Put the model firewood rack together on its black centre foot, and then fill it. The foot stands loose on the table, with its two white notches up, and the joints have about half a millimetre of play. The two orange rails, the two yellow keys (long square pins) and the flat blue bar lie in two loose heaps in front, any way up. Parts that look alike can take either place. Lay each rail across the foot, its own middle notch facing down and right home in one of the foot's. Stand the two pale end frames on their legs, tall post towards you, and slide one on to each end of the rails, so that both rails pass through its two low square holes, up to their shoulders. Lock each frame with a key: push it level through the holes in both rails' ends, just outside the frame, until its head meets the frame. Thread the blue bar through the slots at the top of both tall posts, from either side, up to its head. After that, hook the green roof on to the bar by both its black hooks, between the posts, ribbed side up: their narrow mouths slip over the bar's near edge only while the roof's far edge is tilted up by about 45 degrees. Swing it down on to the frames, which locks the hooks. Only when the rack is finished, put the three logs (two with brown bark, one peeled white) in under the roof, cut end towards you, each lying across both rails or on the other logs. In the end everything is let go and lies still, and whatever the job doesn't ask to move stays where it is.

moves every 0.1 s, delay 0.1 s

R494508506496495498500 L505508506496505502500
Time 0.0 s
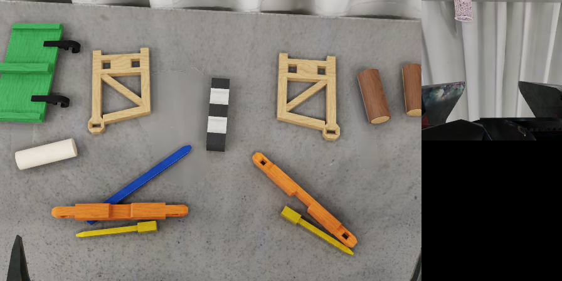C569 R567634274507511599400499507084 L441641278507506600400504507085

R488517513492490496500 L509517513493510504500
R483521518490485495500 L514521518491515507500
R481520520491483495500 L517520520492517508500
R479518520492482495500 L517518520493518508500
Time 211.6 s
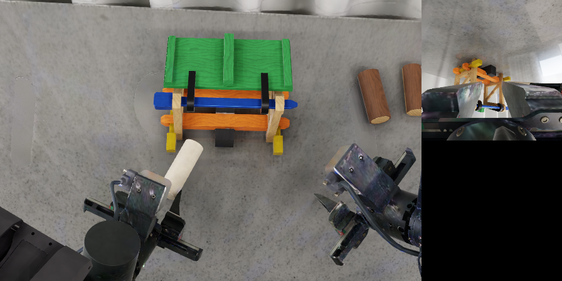C569 R540677303448571547434501425031 L485696304537549579409501542030

L504500508502493501490
L502499508502493501490
L502499507502493500490
L503499507502493500490
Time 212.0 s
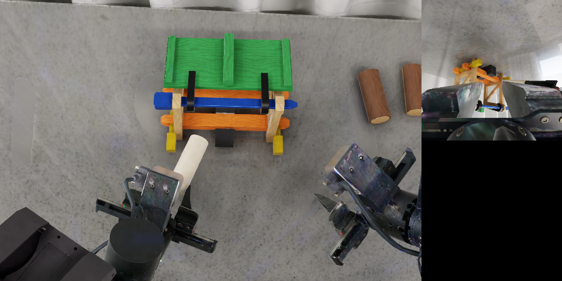C569 R540677303448571547434501425031 L488697306532550581407500536030

L503499507502494500490
L500498506502495500490
L498497504502496500490
L497497504502497500490
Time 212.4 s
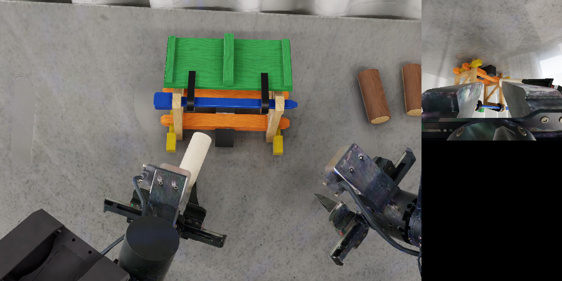C569 R540677303448571547434501425031 L489698307528551582405500533030

L498496504503498500490
L498495504503498500490
L498495504503498500490
L498495503503498500490
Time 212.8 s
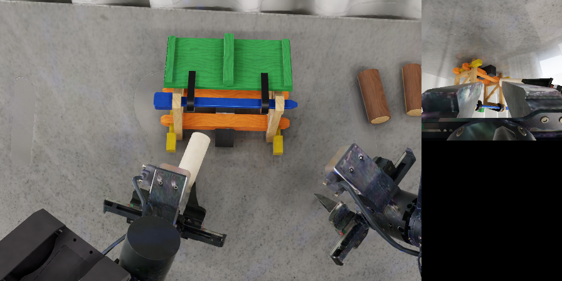C569 R540677303448571547434501425031 L489698307527550582405500532030

L499497502
hold
hold
hold
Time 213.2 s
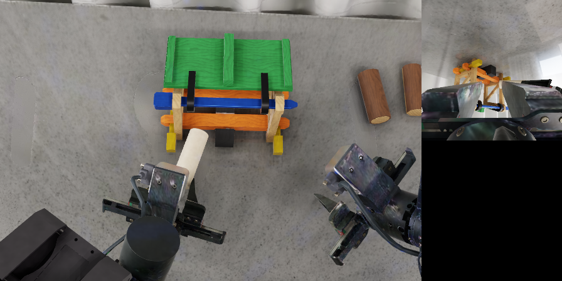C569 R540677303448571547434501425031 L489697308526548583405500530030

hold
L502501508502497500490
L504502517503493499490
L506502524505490499490
L505504526505489499490
L505505526505489499490
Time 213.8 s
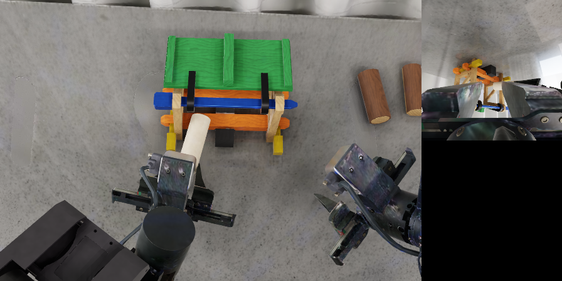C569 R540677303448571547434501425031 L491698315519544588403499522030

L504505525505490499490
L502503516503493499490
L501503513502494499490
L502503514503495499490
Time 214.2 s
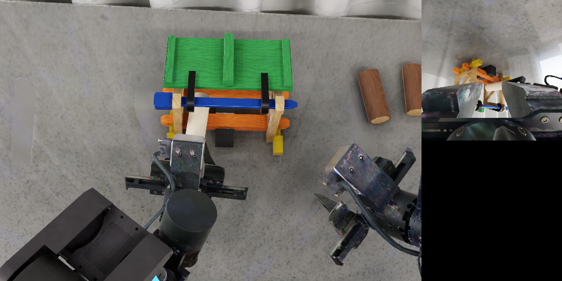C569 R540677303448571547434501425031 L493699324510538592401499512030

L502504513502495499490
L501503509501496500490
L501502508501496500490
L501504507501497500490
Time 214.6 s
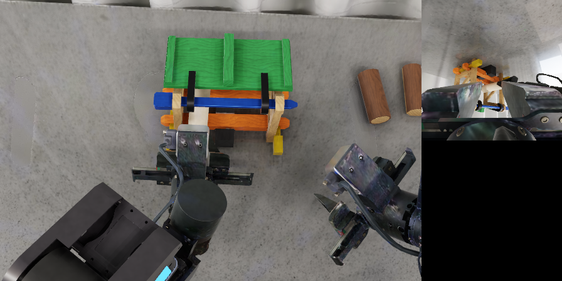C569 R540677303448571547434501425031 L494699328506534594400499506030

L501504507501497499490
L501503506501497499490
L501504506
L500506505500498500490
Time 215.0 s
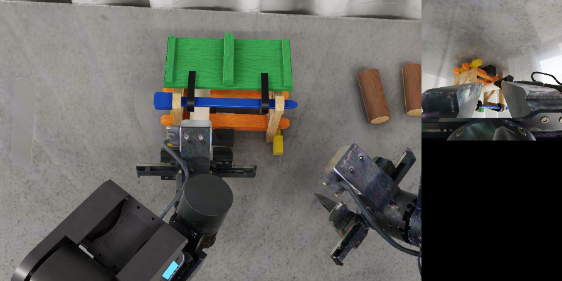C569 R540677303448571547434501425031 L495700331503532595400499503030

L499505502
L499503501
L499502500
L499502500
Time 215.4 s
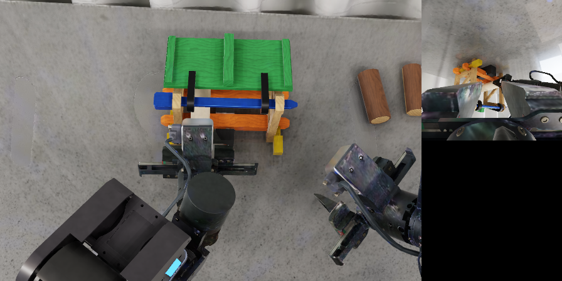C569 R540677303448571547434501425031 L495700332502532595400499502030

L499502500
L499502500
L499502500
hold
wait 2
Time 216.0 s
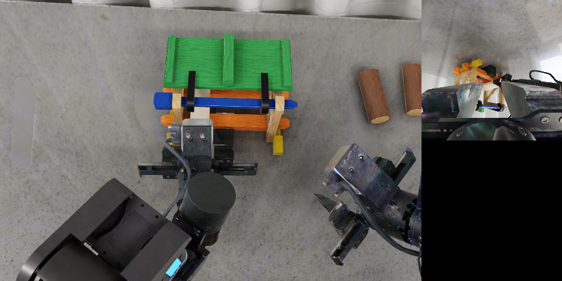C569 R540677303448571547434501425031 L495701332502533595400499502030

hold
L500500500500500500514
L500500500500500500506
L500500500500500500505
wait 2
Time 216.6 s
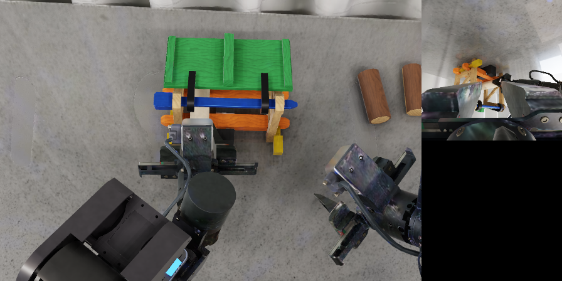C569 R540677303448571547434501425031 L495701332501533595400499502036

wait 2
L498498492499502500500
L496496485497505501500
L497493481496507500500
L499492483497508500500
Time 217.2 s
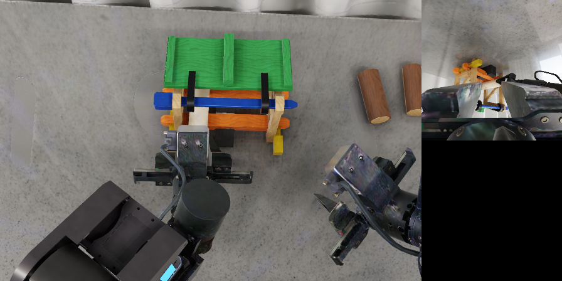C569 R540677303448571547434501425031 L493701328504536593400498505036

L499495485497507500500
L500496492499504500500
L500496494499503500500
L500496493499504500500
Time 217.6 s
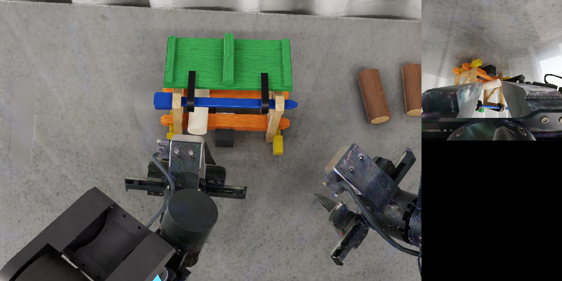C569 R540677303448571547434501425031 L492700323509539592401499511036

L500496492499504500500
L500497493499504500500
L500496493499504500500
L500496493499504500500
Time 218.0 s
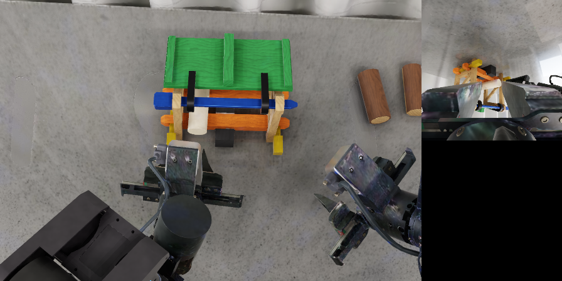C569 R540677303448571547434501425031 L491700320513541590401499514036

L500496495499503500500
L501497497
L501498499
hold
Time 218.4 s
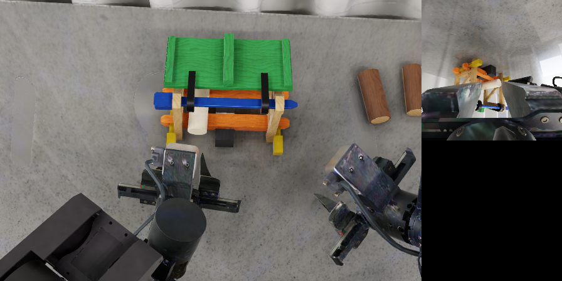C569 R540677303448571547434501425031 L491699318515542590401499516036

hold
hold
hold
hold
hold
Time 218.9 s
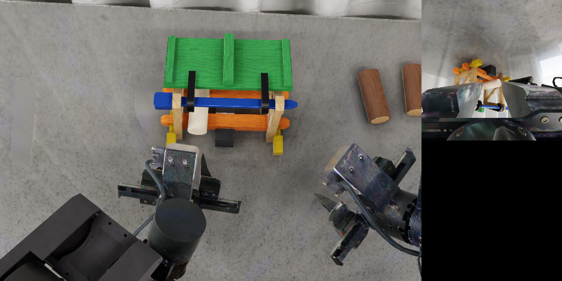C569 R540677303448571547434501425031 L491699318515542590402499517036

hold
R509505501502505501517 L489496496498506502500
R518510501505510502517 L478492492496512503500
R526513503507515503510 L469488491495515504500
R528512507509516503500 L470487489494518504500
